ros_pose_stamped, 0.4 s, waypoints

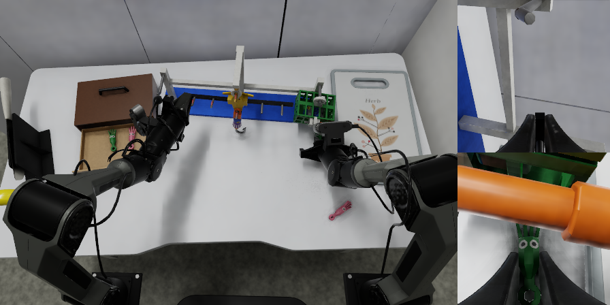R 394 -224 14, 74 5 -67, 6 -100 -1, 15. L 444 132 162, 92 -33 -19, 20 2 98, 7. Camera 3 -5 844, 40 4 -92, 0 -100 -4
right_pose: {position: {x: 0.3939, y: -0.2241, z: 0.0136}, orientation: {x: -0.915, y: -0.027, z: -0.403, w: 0.018}}
right_gripper: {position: 0.0152}
left_pose: {position: {x: 0.4439, y: 0.1325, z: 0.1618}, orientation: {x: 0.611, y: 0.469, z: 0.344, w: 0.537}}
left_gripper: {position: 0.0072}

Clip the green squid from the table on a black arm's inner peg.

right_pose: {position: {x: 0.4004, y: -0.2229, z: 0.0180}, orientation: {x: -0.911, y: -0.030, z: -0.412, w: 0.016}}
right_gripper: {position: 0.0000}
left_pose: {position: {x: 0.4439, y: 0.1324, z: 0.1620}, orientation: {x: 0.610, y: 0.469, z: 0.344, w: 0.538}}
left_gripper: {position: 0.0000}
